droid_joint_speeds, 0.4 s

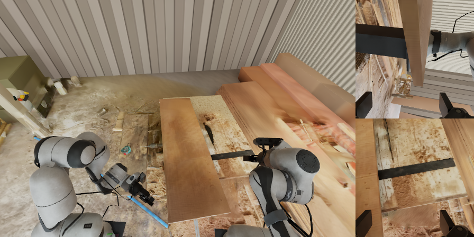R joints -5 -64 -6 -162 -3 126 -9, 347 -442 397, 48 -2 -88, 0 -100 3, 88. L joints 8 27 -17 -153 -68 105 80, 172 95 94, -48 -87 -13, 3 -16 99, 88. Camera -49 -44 1112, 68 2 -74, 6 -100 2

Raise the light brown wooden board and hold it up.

[0.00, 0.00, 0.00, 0.00, 0.00, 0.00, 0.00, 0.00, 0.03, 0.16, -0.06, 0.02, -0.11, -0.02, 0.13, 0.00]
